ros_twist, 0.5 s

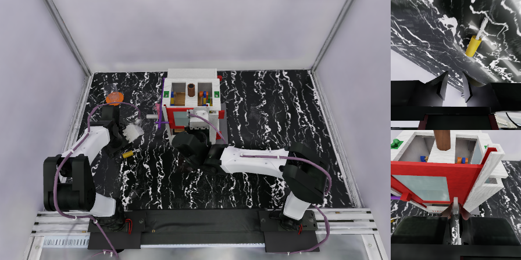R 297 9 183, 97 -2 -25, -1 -100 5, 10. L 266 360 63, 27 11 -96, -77 -57 -28, 35. Camera -183 11 959, 52 1 -86, 0 -100 -1

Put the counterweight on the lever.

right_twist: {linear: {x: 0.000, y: 0.000, z: 0.000}, angular: {x: 0.00, y: 0.00, z: 0.00}}
right_gripper: {position: 0.000}
left_twist: {linear: {x: -0.002, y: -0.026, z: 0.012}, angular: {x: 0.05, y: -0.01, z: -0.20}}
left_gripper: {position: 0.034}
